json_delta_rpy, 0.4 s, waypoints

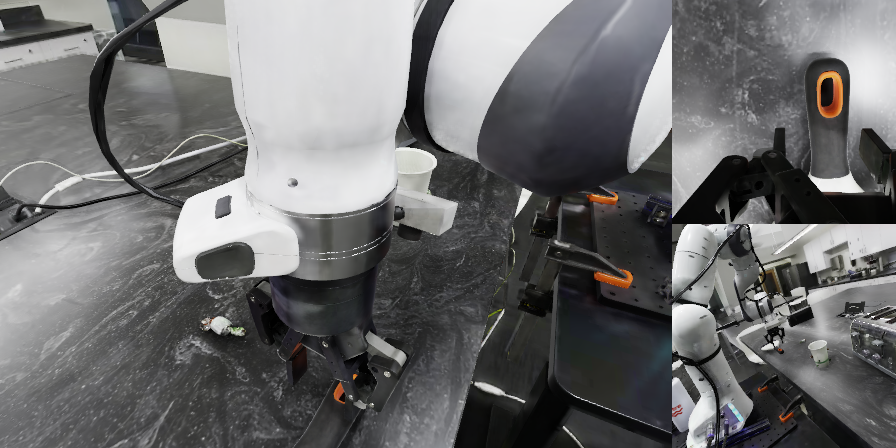R 399 409 59, 0 2 -100, -99 14 0, 58. Camera 305 581 385, 35 -73 -59, -90 -43 0

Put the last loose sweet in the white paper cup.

{"arm": {"position": {"x": 57.9, "y": -22.0, "z": 27.5}, "rotation": {"roll": -1.3, "pitch": 0.2, "yaw": -29.8}}}
